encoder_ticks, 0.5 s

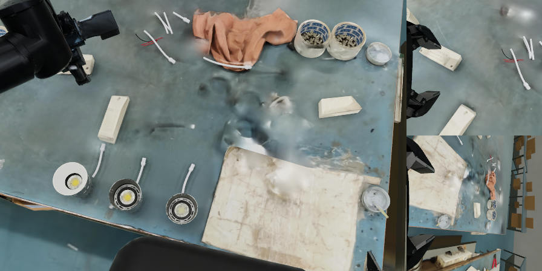R joints 53 -8 -42 -161 -21 52 34, 257 -328 189, 79 23 -57, 28 -96 0, 107. L joints -71 52 -85 -82 22 61 -40, 547 407 88, 25 9 -96, -78 -58 -25, 83. Camera 129 14 847, 37 6 -93, 22 -98 2
2652,1958,1568,214,1813,2645,2429,107,1243,2640,1079,1120,2303,2739,1592,83

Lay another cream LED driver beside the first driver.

2652,1958,1568,214,1813,2645,2429,107,1141,2588,880,1335,2091,2393,1419,84
